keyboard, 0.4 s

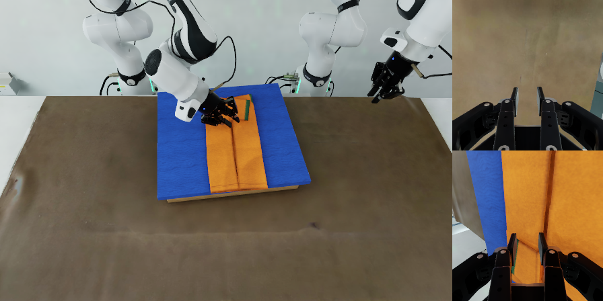R 37 751 645, 64 76 7, -76 65 -7, 32. L 489 661 679, -16 99 -2, -14 -1 99, 29. Camera 884, 2 82 57, 100 -2 0

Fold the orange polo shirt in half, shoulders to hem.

R> a6 r6 L> a8 f1 w3 x1
